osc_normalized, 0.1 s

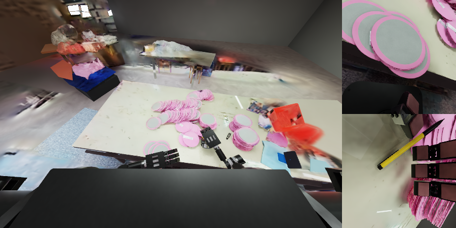R 570 -337 30, 41 76 -51, 91 -39 14, 30, tips -22 93 160, -35 120 149, -40 142 127, -36 162 102. L 304 58 64, -47 -61 -64, -85 52 14, 117, tips -32 -93 163, 55 -218 212, 50 -243 185, 46 -260 152. Base. Camera 108 -2 932, 65 0 -76, 0 -100 0

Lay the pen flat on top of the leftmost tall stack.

[0.003, 0.001, -0.005, 0.000, 0.000, 0.000, 0.50, 0.000, 0.000, 0.000, 0.000, -0.006, -0.006, 0.000, 0.000, 0.000, 0.000, 0.000, 0.000, 0.000, 0.000, 0.000, 0.000, 0.000, 0.000, -0.92, 0.000, 0.000, 0.000, 0.000, 0.000, 0.000, 0.000, 0.000, 0.000, 0.000, 0.000, 0.000, 0.000, 0.000, 0.000]
